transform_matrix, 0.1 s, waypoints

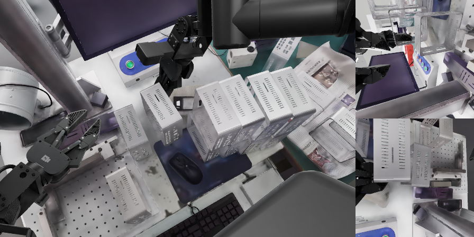R 490 -68 133, -4 48 -88, 100 2 -3, 3. L 458 116 240, 52 -78 -34, 85 49 19, 34. Camera 157 50 811, 33 -19 -93, -49 -87 0
right matrix: 0.000 0.999 -0.036 0.490 0.878 0.017 0.478 -0.068 0.479 -0.031 -0.877 0.133; gripper: 0.003
left matrix: -0.017 0.852 0.523 0.458 0.384 0.488 -0.784 0.116 -0.923 0.188 -0.336 0.240; gripper: 0.034

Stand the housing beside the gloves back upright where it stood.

right matrix: 0.076 0.997 -0.034 0.485 0.880 -0.051 0.472 -0.058 0.469 -0.065 -0.881 0.095; gripper: 0.000
left matrix: -0.027 0.851 0.524 0.458 0.384 0.493 -0.781 0.116 -0.923 0.180 -0.340 0.240
